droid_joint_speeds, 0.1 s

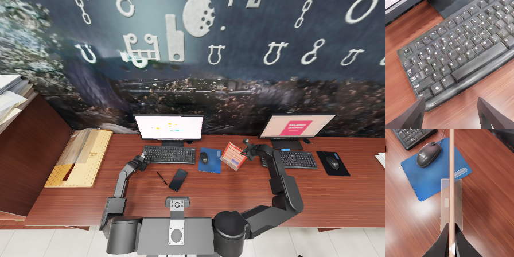R joints -54 64 48 -67 -82 53 61, 480 -410 224, 34 50 -80, 77 -63 -6, 4. L joints 15 -31 -4 91 26 -31 -54, 494 286 90, 67 -27 -69, -54 -81 -21, 58. Camera -57 -45 1173, 62 -2 -78, -1 -100 2

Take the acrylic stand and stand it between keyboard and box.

[0.19, 0.03, -0.06, -0.64, -0.16, -0.97, -0.15, 1.00, -0.16, 0.19, -0.08, 0.37, -0.44, 0.23, 0.11, 0.40]
